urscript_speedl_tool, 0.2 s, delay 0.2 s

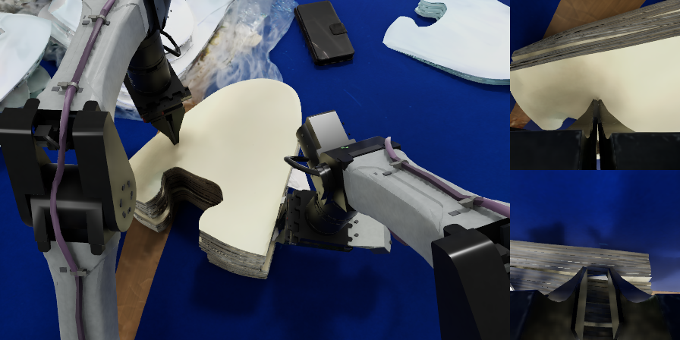R 32 672 276, -20 98 5, -10 3 -99, 22. L -145 602 419, -1 100 0, 88 1 47, 0. Camera 711, -2 86 50, 100 2 0

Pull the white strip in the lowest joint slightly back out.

speedl(in_tool([0.000, -0.003, -0.001, 0.00, 0.00, 0.00]), a=5) # right
rq_move(255) # right
speedl(in_tool([-0.001, 0.000, 0.015, 0.00, 0.00, 0.00]), a=5) # left
rq_move(255) # left
